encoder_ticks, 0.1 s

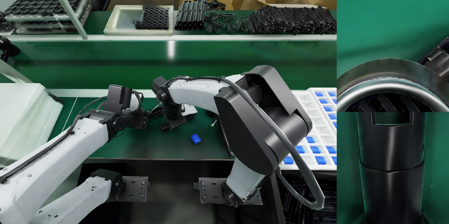R joints 38 110 68 -49 0 101, 259 -1 17, -2 -1 -100, -89 -45 2, 34. L joints -10 68 31 -24 0 0, 265 153 65, 47 -9 -88, -17 -98 0, 74. Camera 26 9 574, 46 2 -89, 2 -100 -2
2476,3298,2818,1492,2045,3192,34,1936,2821,2397,1777,2050,2047,74

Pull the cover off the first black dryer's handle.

2476,3299,2818,1492,2045,3192,60,1937,2844,2374,1762,2049,2044,33
